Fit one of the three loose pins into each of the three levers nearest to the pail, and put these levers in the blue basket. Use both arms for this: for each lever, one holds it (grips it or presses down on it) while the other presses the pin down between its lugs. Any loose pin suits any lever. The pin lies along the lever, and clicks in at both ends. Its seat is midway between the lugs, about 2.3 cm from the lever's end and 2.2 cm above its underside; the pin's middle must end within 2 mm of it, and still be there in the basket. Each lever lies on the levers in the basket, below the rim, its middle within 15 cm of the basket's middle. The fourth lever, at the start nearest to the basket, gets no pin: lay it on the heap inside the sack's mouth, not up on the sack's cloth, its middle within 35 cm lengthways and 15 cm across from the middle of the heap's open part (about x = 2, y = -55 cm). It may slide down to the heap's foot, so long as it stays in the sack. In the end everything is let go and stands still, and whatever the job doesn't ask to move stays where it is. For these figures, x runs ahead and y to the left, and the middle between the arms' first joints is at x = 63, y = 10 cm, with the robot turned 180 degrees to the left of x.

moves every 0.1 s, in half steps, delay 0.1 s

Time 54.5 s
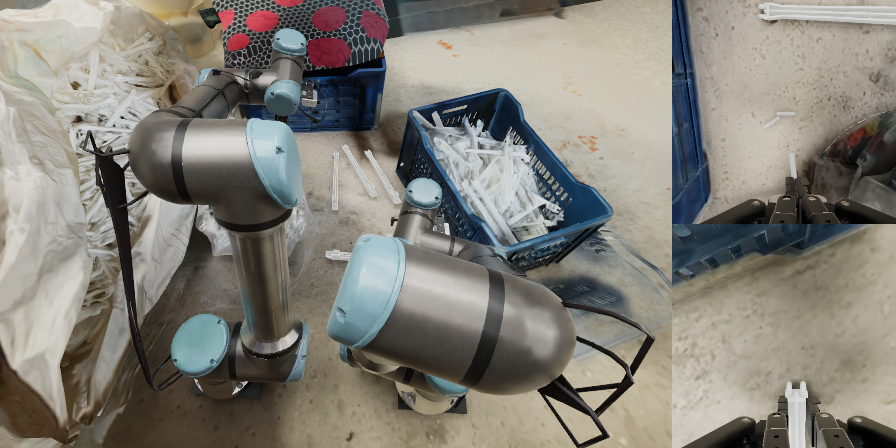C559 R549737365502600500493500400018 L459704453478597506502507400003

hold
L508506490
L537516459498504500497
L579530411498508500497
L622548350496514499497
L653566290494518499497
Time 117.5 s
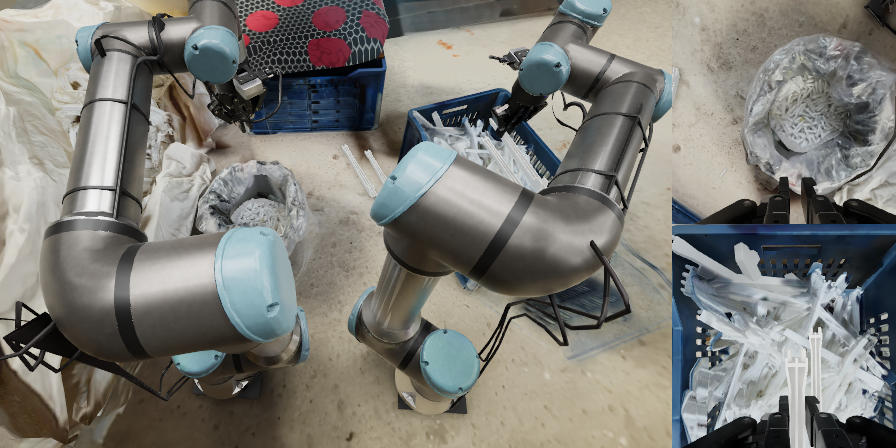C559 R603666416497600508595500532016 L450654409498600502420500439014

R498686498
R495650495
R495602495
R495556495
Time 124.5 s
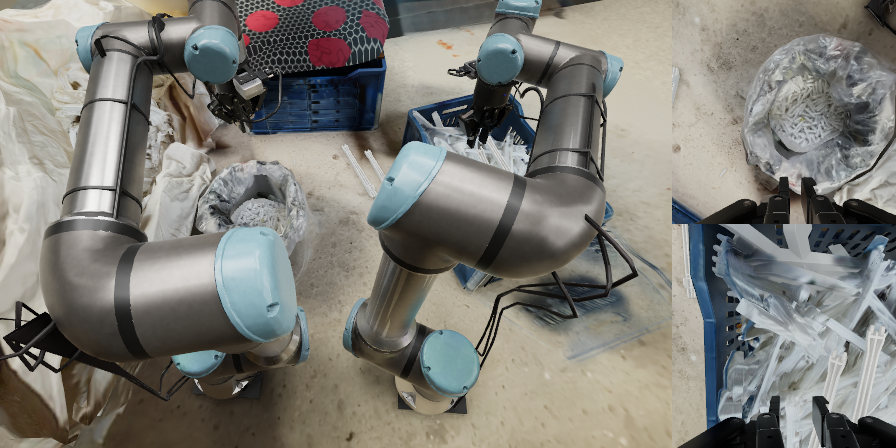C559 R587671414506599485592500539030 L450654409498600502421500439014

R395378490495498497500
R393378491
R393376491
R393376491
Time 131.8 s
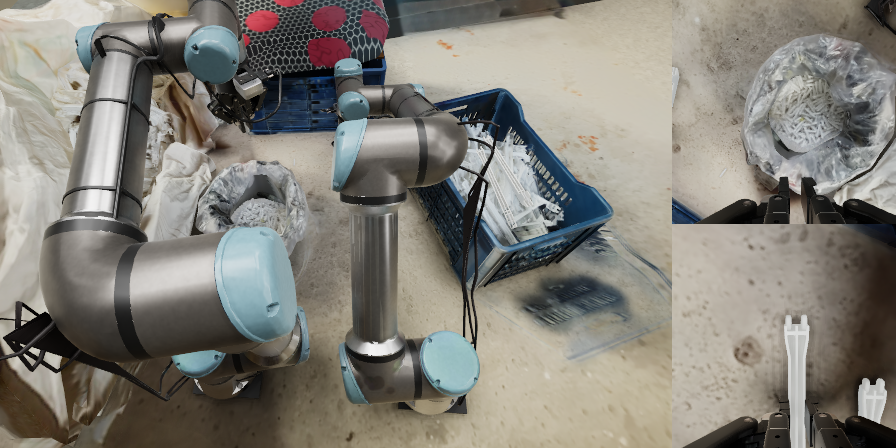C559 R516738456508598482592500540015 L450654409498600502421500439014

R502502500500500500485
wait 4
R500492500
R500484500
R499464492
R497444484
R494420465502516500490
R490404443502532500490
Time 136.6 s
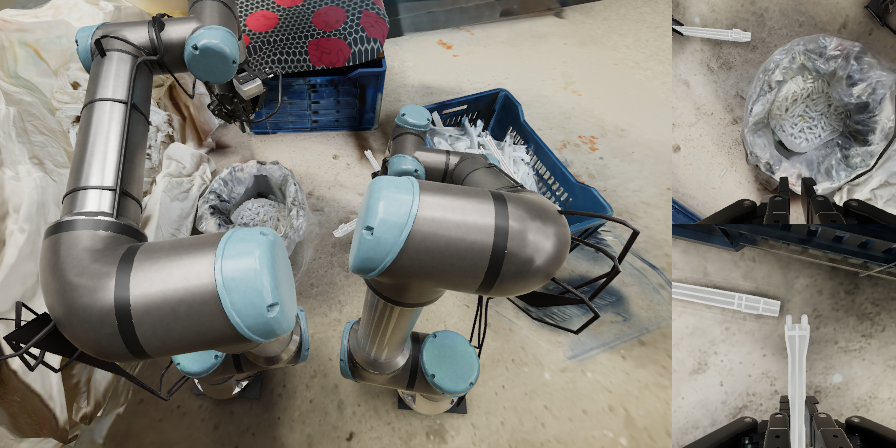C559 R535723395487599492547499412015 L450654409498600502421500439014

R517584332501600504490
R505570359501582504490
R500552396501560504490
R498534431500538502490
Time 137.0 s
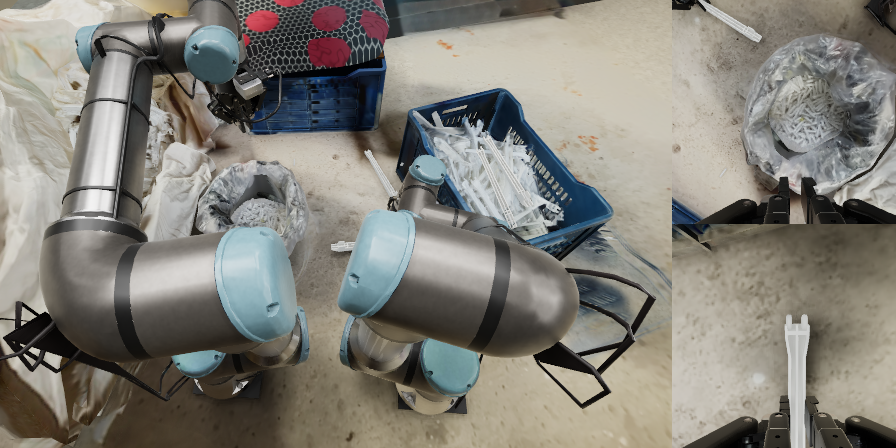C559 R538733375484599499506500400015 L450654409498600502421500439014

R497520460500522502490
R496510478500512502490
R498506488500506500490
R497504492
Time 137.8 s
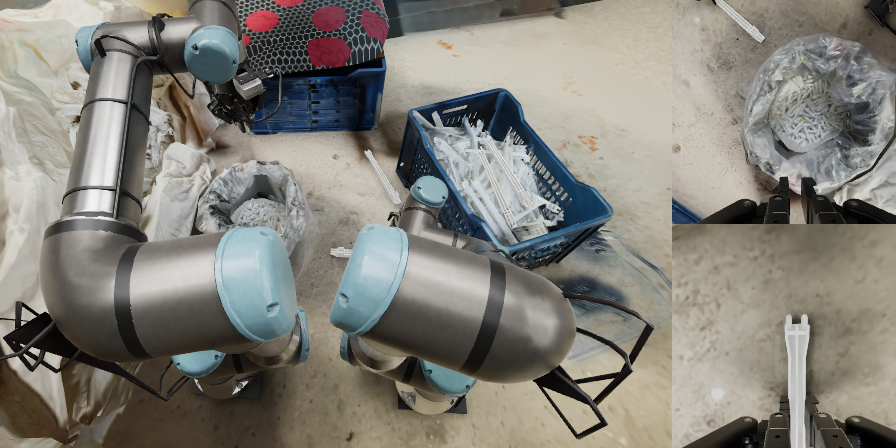C559 R538737368484599501493500400015 L450654409498600502421500439014

hold
L501512516500504500500
L505546560500514500500
L514600622500530500500
L528666682500548500500
L527648660500544500500
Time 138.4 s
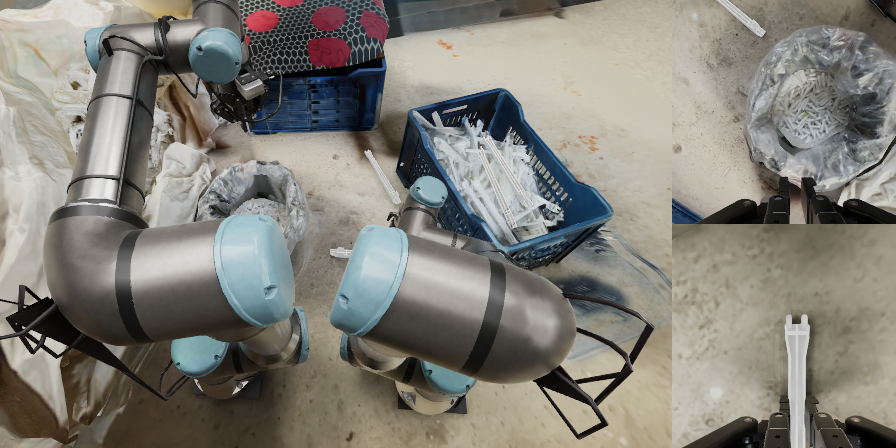C559 R538737368484599501493500400015 L450659415498600502418500443014

L542702688500554500500
L535658638500542500500
L551712658500552500500
L541666617500540500500
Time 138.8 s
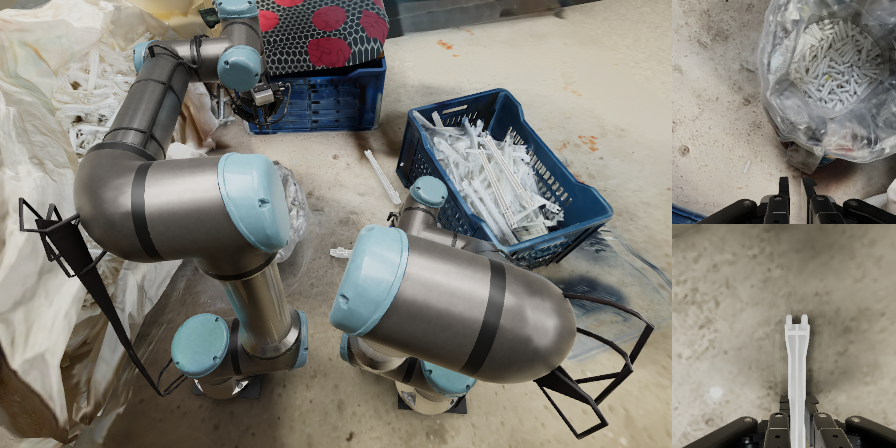C559 R538737368484599501493500400015 L454680436499600502408500461014

L555716628500548500500
L567744624500554500500
L556702596500544500500
L558704583500542500500
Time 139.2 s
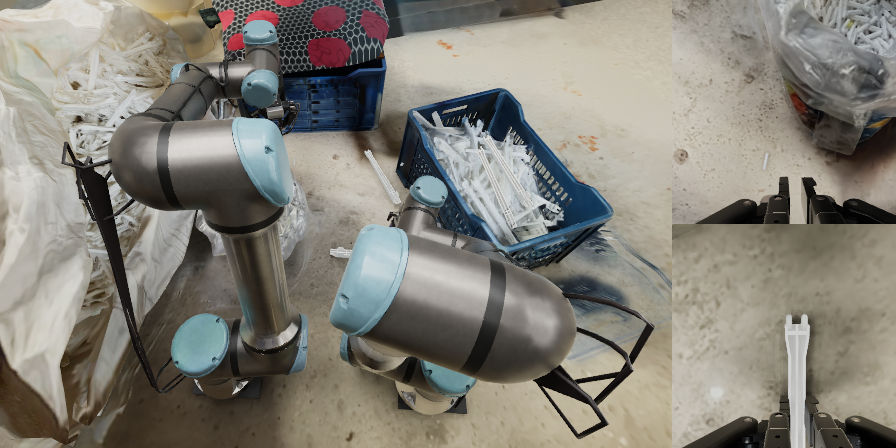C559 R538737368484599501493500400015 L460704452499600502402500480014

L547662559500534500500
L535616538502524500500
L523574524502516500500
L515540514502508500500
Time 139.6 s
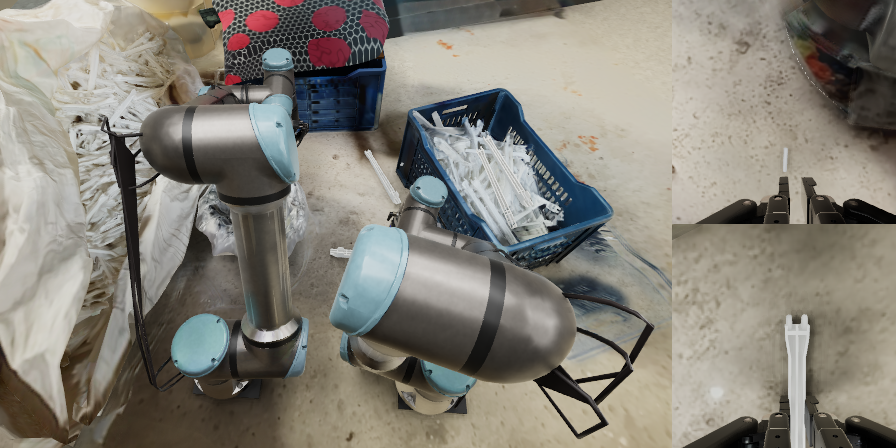C559 R538737368484599501493500400015 L465725460499600503400500494014

L507520507
L504510501
L504506499
L502504500
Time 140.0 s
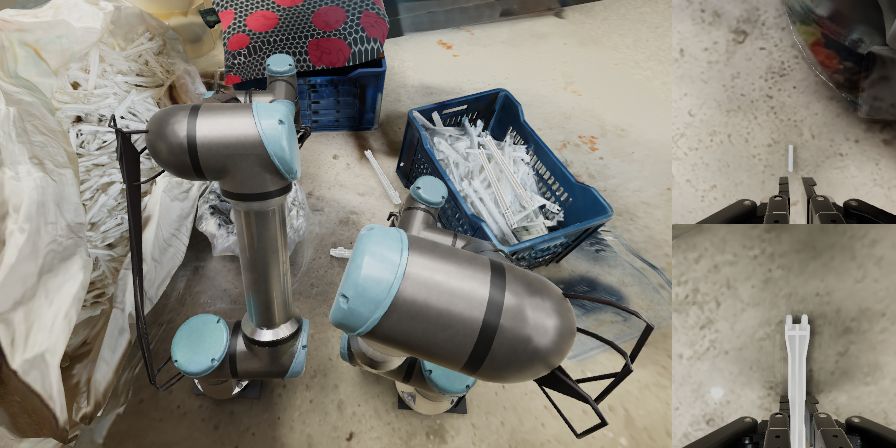C559 R538737368484599501493500400015 L466728461500600503400500497014

hold
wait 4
L500516502
L503552504498502500500
L503570506
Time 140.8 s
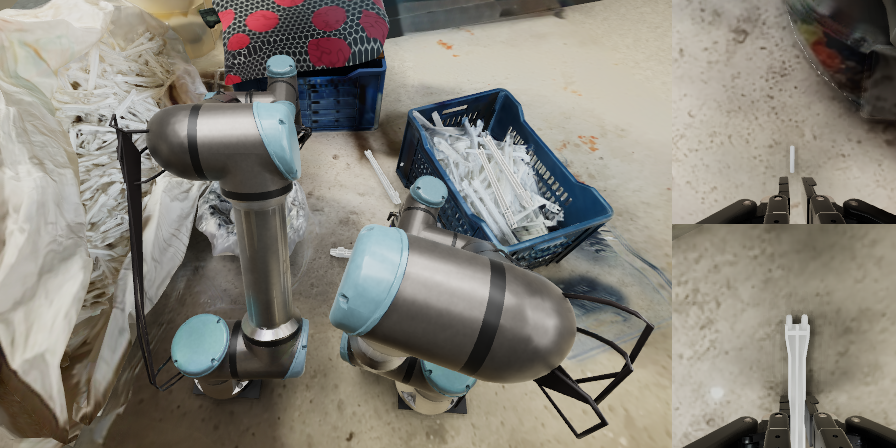C559 R538737368484599501493500400015 L467729461500600503400500497014

L503564506
L501546504
L500526502
L500514500
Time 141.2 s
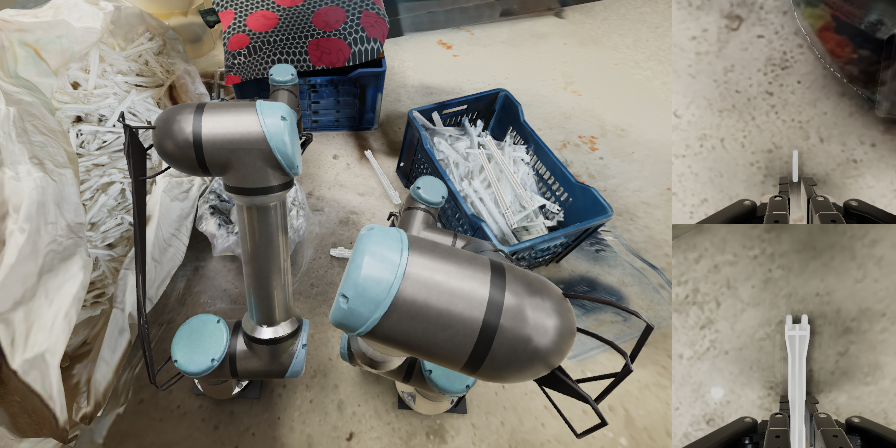C559 R538737368484599501493500400015 L467736462500600503400500498014

L500506500
hold
hold
hold
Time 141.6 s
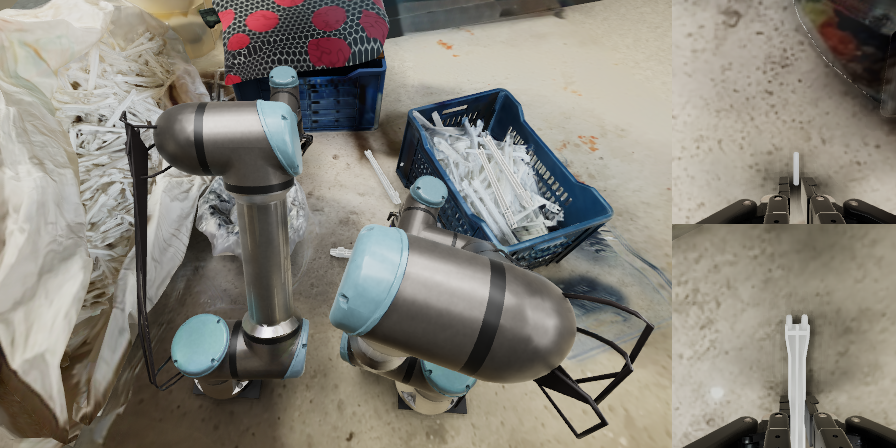C559 R538737368484599501493500400015 L467738462500600502400500498014

L500500500
L498502500
L498504500
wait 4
L500500500500498500486
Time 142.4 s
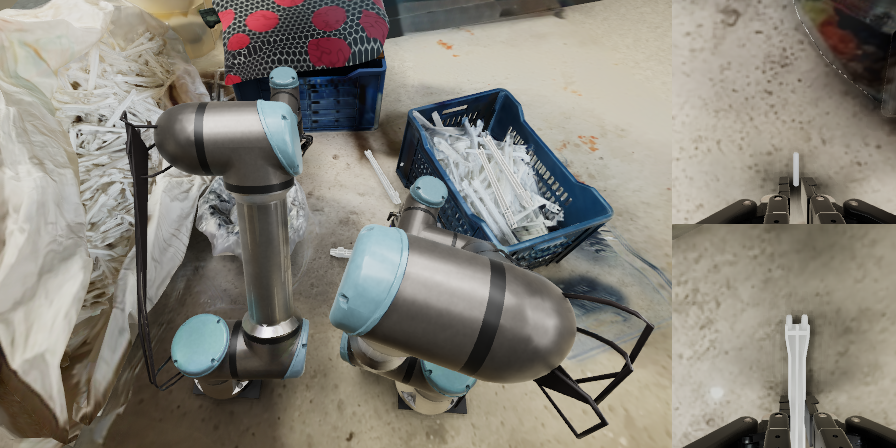C559 R538737368484599501493500400015 L467738462499600503400500498014

L500500500500498500486
L500500500500498500486
hold
hold
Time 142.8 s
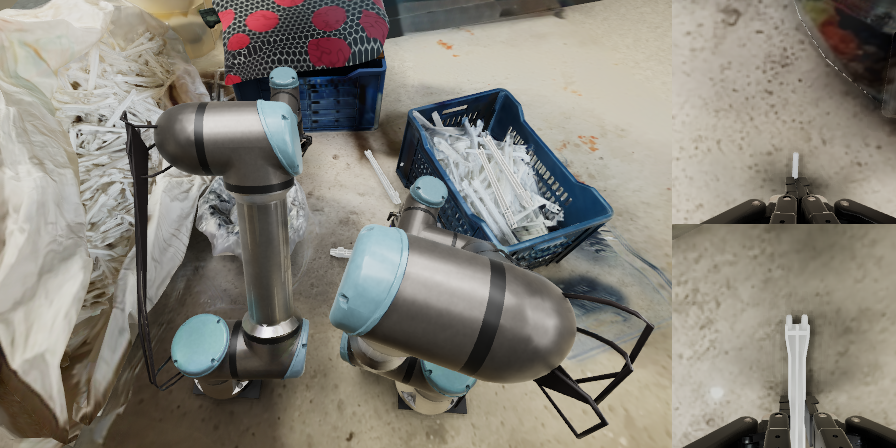C559 R538737368484599501493500400015 L467738462499600503400500498003

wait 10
L500492500
L500484500
L506464497
L513444496
L540414487502484500497
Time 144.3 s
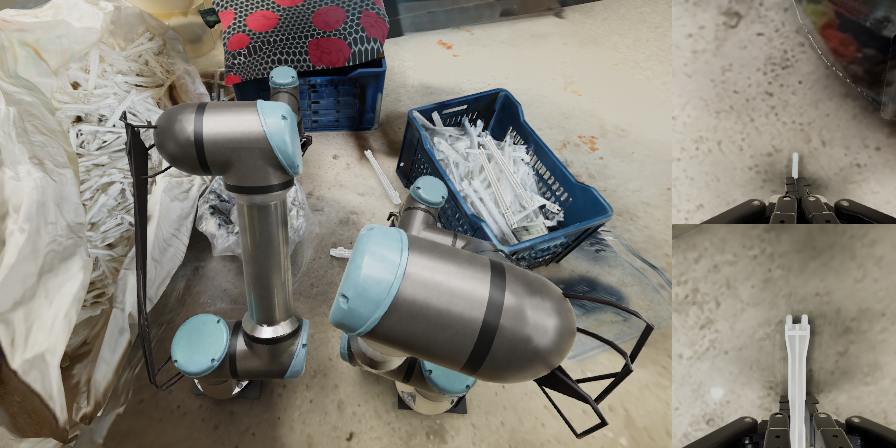C559 R538737368484599501493500400015 L467737461499600502400500497003

L567394478502468500497
L562410481502442498497
L548434485502418498497
L529458491502402498497
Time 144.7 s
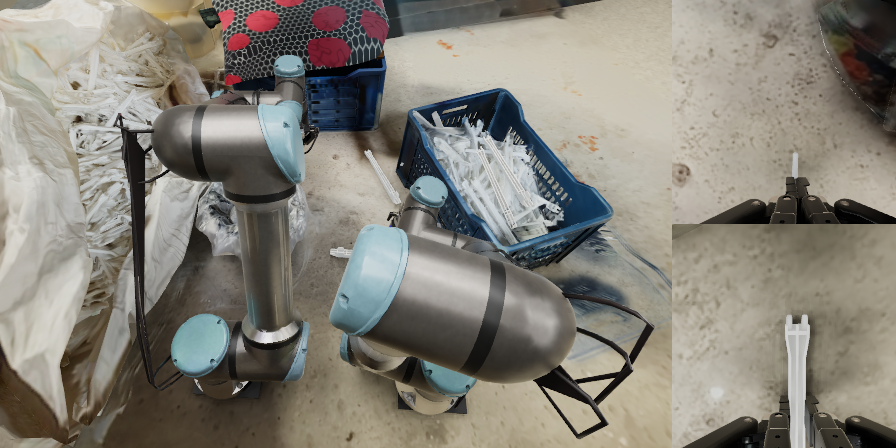C559 R538737368484599501493500400015 L473727459499600502401500485003

L516476497501390496497
L508486499502414498497
L504490501502440498497
L504492501502466500497
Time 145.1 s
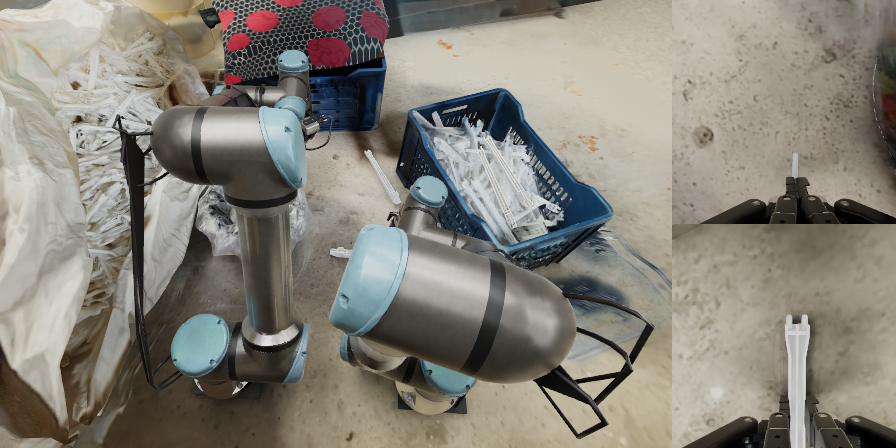C559 R538737368484599501493500400015 L475724458499600502415501448003

L504494501500482500497
L504494501500492500497
L502496502
L502496500
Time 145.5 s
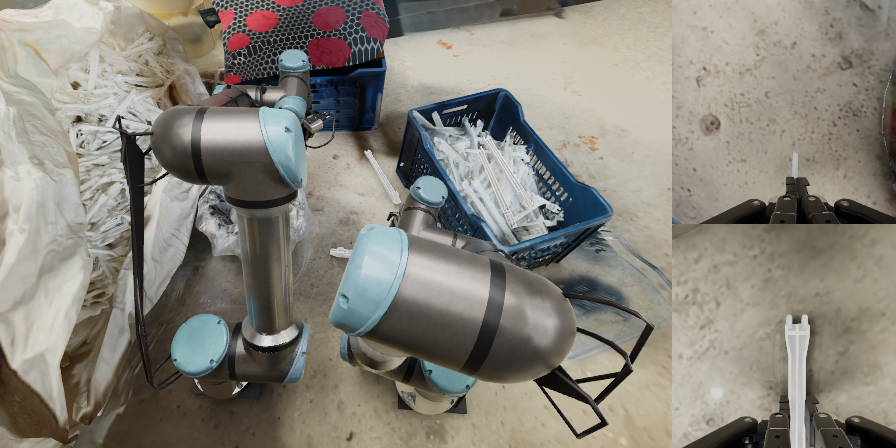C559 R538737368484599501493500400015 L475723459499600503421501439003

hold
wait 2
L503498495
L513498481500494500497
L525498459500488500497
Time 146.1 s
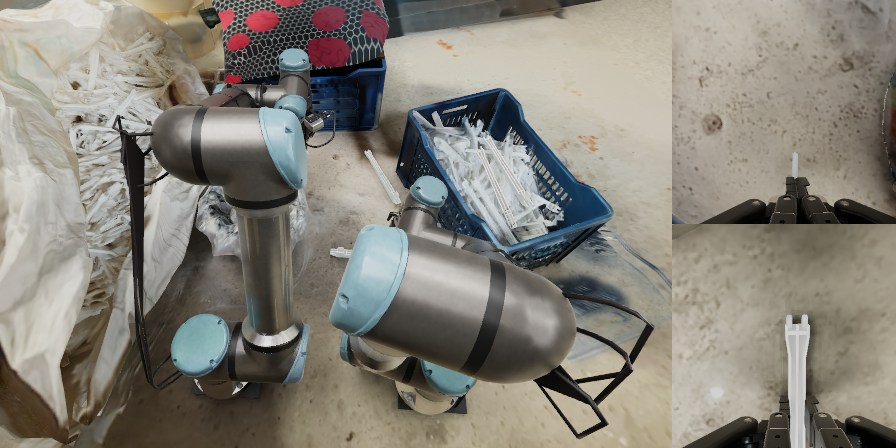C559 R538737368484599501493500400015 L476723458499600503421501438003

L542498429500478500497
L555498401500468500497
L568498370500460500497
L575500342498454500497
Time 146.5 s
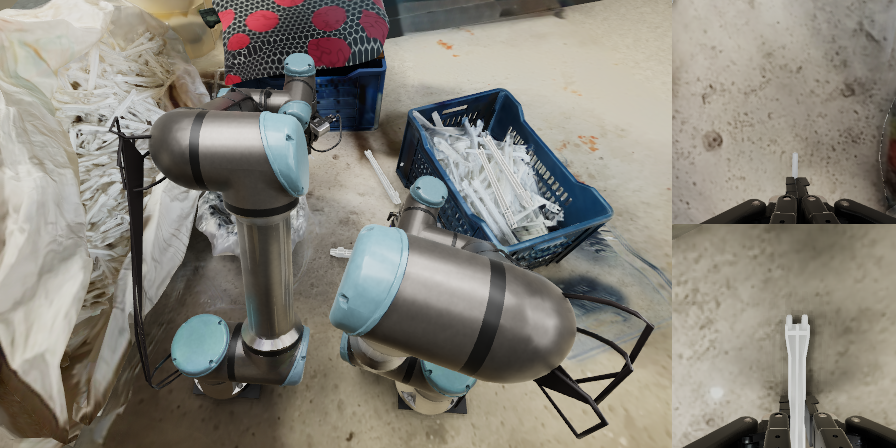C559 R538737368484599501493500400015 L480722451499600503426501432003

L579502319498448500497
L578506299498442500497
L573510284498438500497
L565514275498436500497
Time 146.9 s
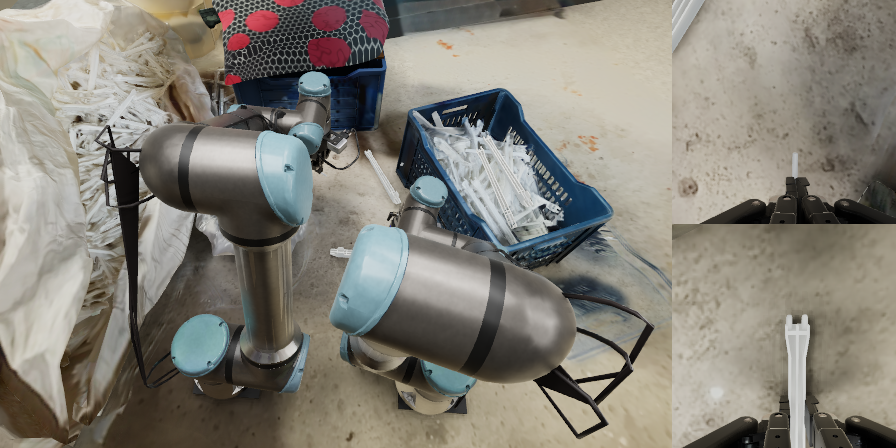C559 R538737368484599501493500400015 L490722431499600502442501418003

L556520270500436500497
L544524271500438500497
L534528279500440502497
L523530291500444502497
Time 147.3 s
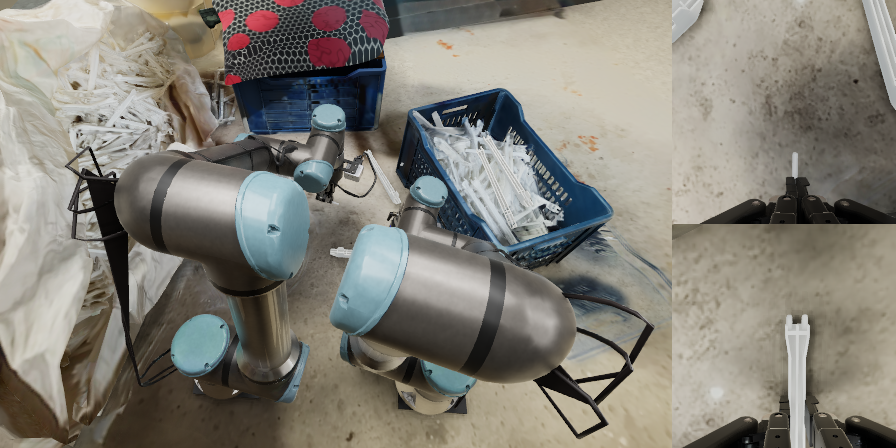C559 R538737368484599501493500400015 L497724404498600501466500406003

L513530311500450502497
L505528337500456502497
L500526366500464500497
L499520403500474500497
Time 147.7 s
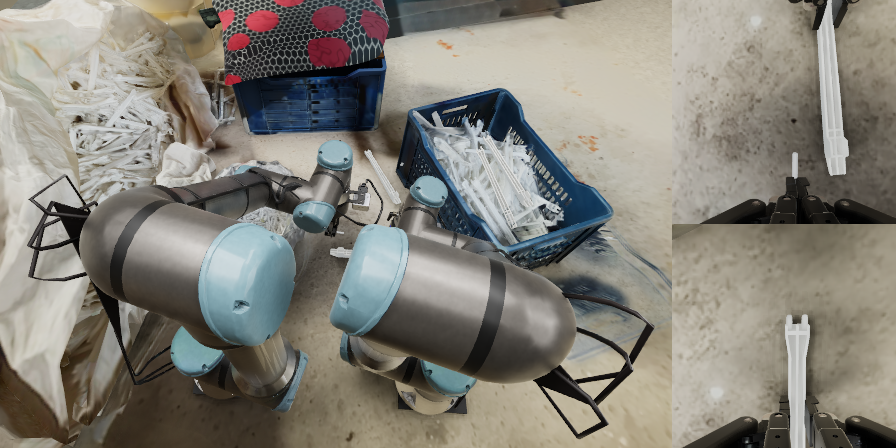C559 R538737368484599501493500400015 L499727381497600501486500401003

L499514437500482500497
L500510464500490500497
L498506480
L498504490
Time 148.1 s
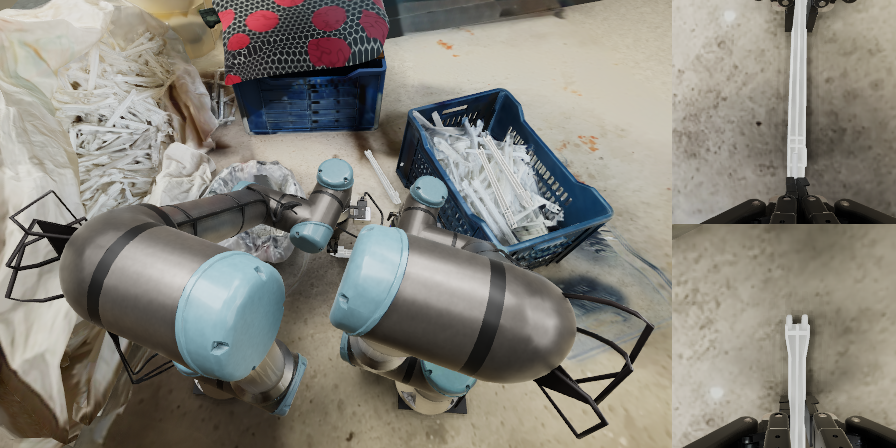C559 R538737368484599501493500400015 L499728372497600500495500400003

L499502494
L499502496
hold
hold
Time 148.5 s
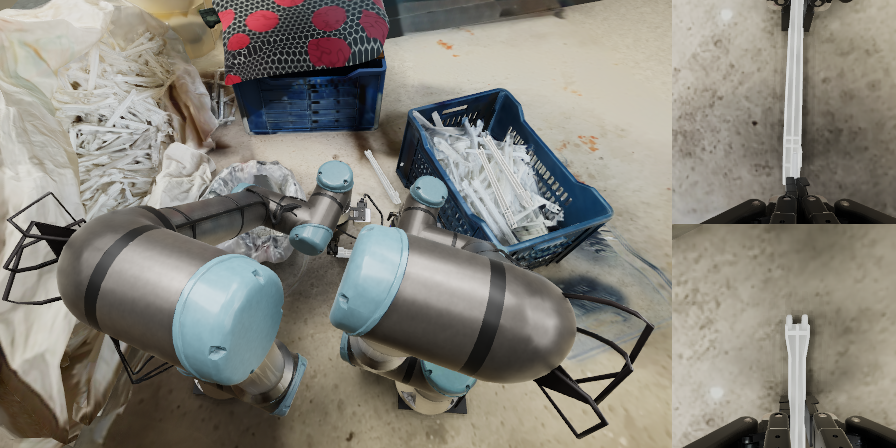C559 R538737368484599501493500400015 L499729371497600500496500400003

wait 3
L500502502
L500504502500502500497
L501506504
L501508504498504500497
L501508504
L501508504498506500497
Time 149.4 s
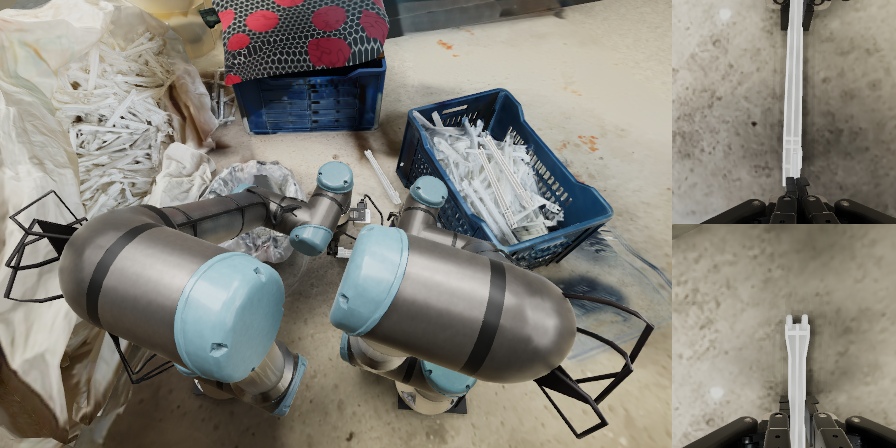C559 R538737368484599501493500400015 L499729371497600500495500400003

L501506506
L501506504
L501506504
L499506504
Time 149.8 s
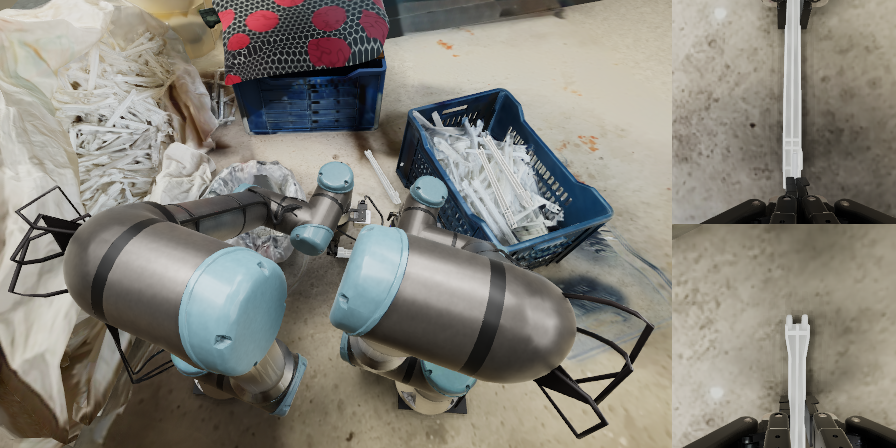C559 R538737368484599501493500400015 L499730371497600500493500400003

L498508502
L498506502
L500508500
L500508500
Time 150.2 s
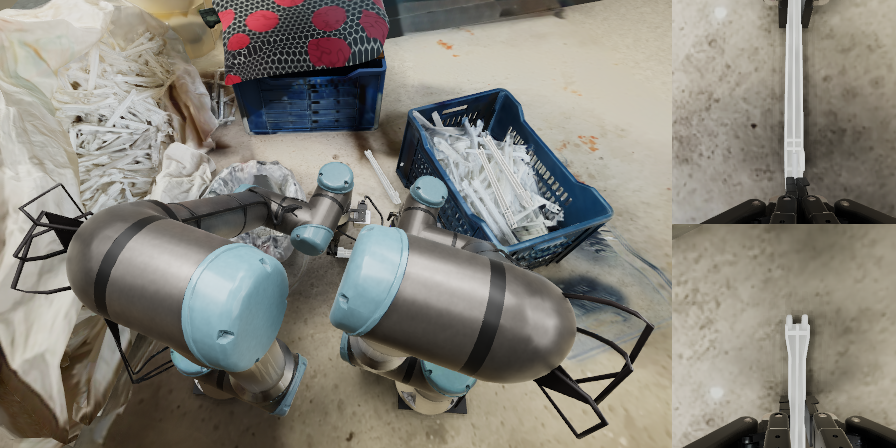C559 R538737368484599501493500400015 L499731371497600500493500400003

L500508500
L500508500
L500510498
L500508500
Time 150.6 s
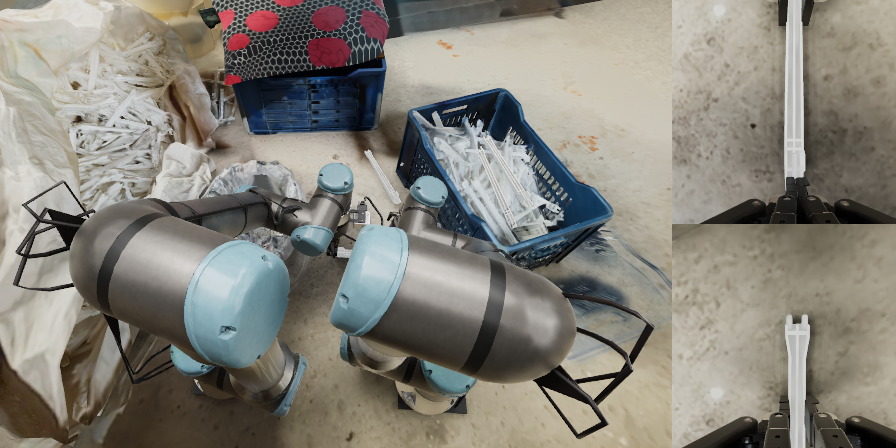C559 R538737368484599501493500400015 L499732371497600500493500400003

L500508500
L500508500
L500508500
L500508500
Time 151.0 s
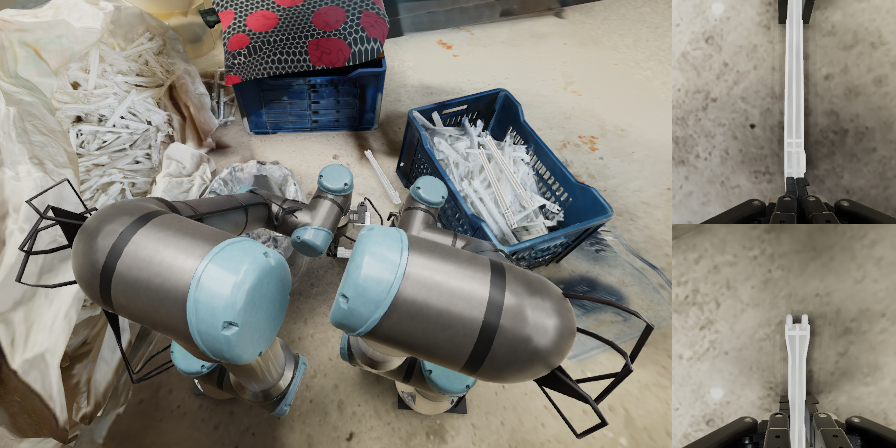C559 R538737368484599501493500400015 L499733371497600500493500400003

L500508500
L500508500
L500506500
L500506500
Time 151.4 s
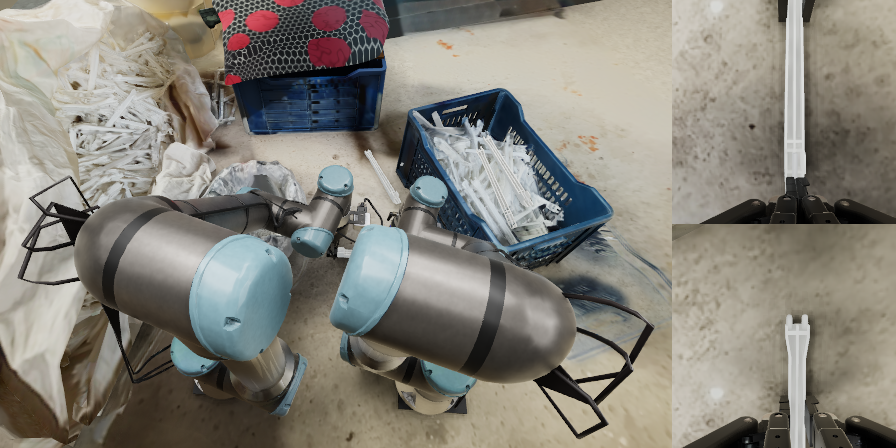C559 R538737368484599501493500400015 L499734371497600500493500400003

L500500500
hold
hold
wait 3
L500498500500500500514
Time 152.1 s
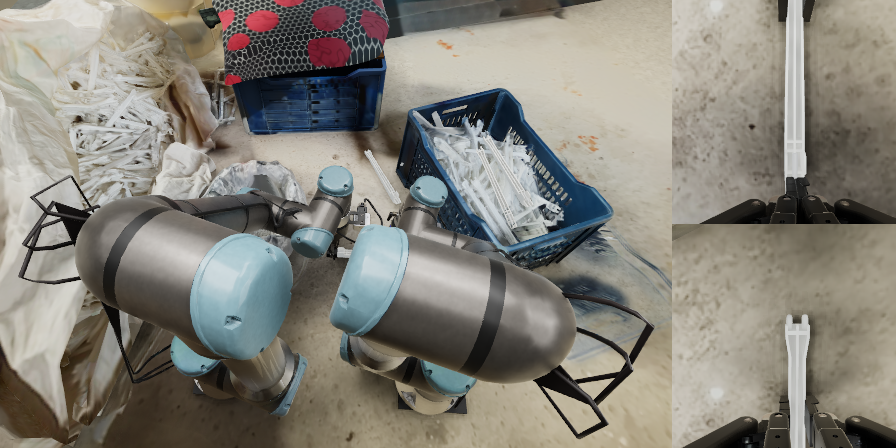C559 R538737368484599501493500400015 L499734371497600500493500400003

L500498500500500500511
L500496500500500500511
L500494500500500500511
L500480500
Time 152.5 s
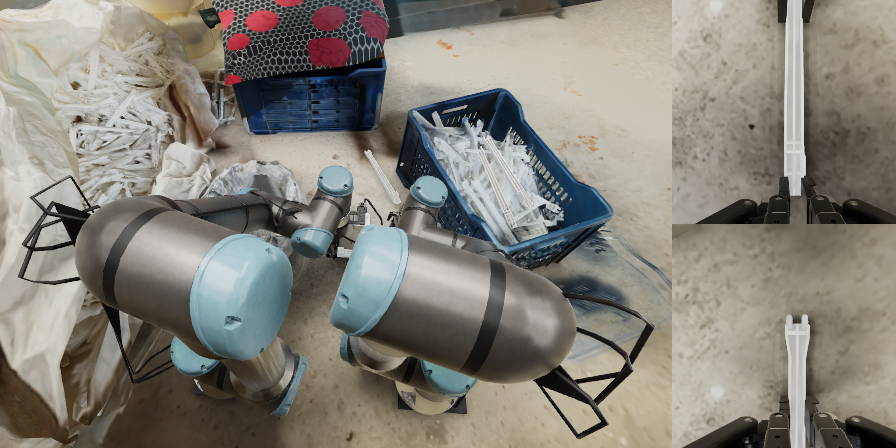C559 R538737368484599501493500400015 L499734371497600500493500400014

L500468500
L500470502
L500476502
L500484502
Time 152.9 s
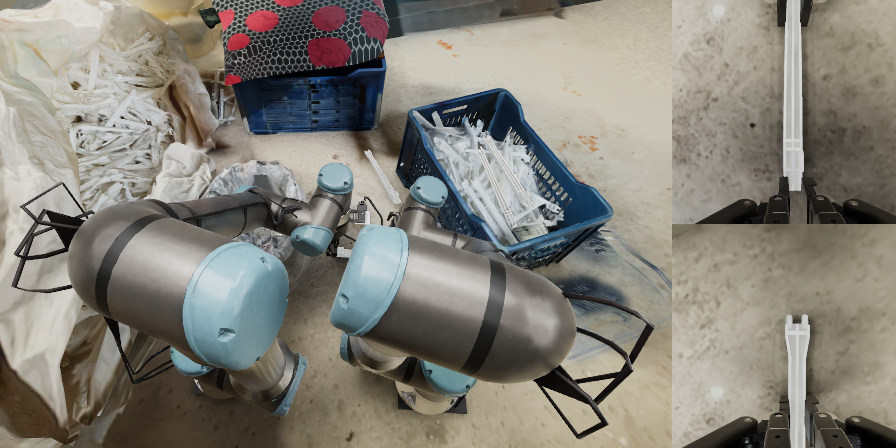C559 R538737368484599501493500400015 L499731371497600500493500400014

L500490502
L500494500
hold
hold
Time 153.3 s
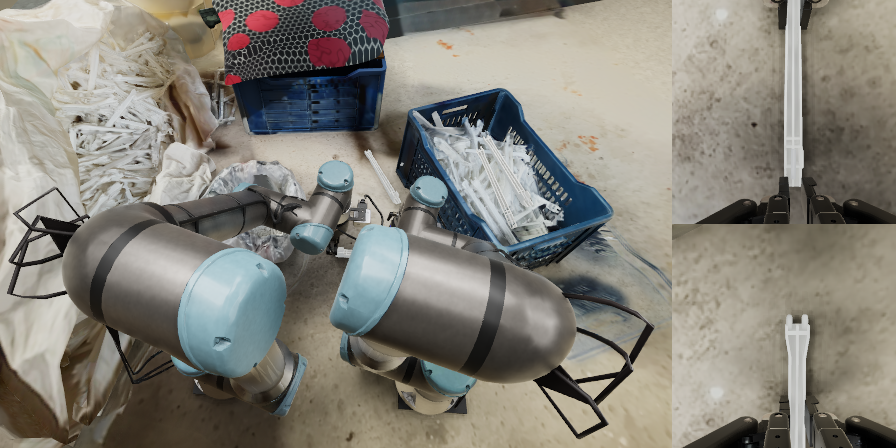C559 R538737368484599501493500400015 L499730371497600500493500400014

hold
hold
hold
R500474500 L494472511500500500516
R500446500 L488442523500500500516
